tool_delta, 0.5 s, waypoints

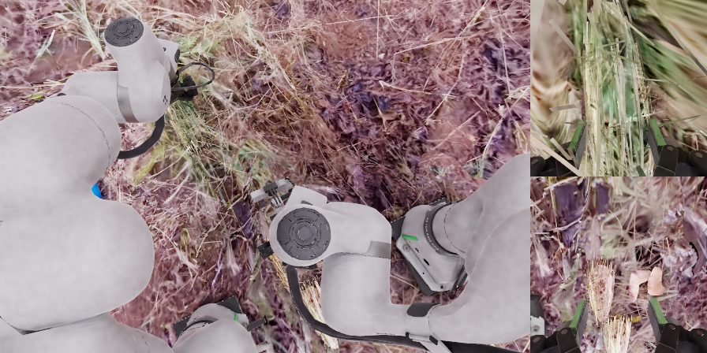R 54 787 19, 1 100 1, 90 -1 44, 71. L -235 865 363, 2 100 0, 85 -2 52, 69. Camera 933, 0 98 20, 100 0 0

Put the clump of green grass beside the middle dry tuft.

R610632452501500493499 L507501519501501499501
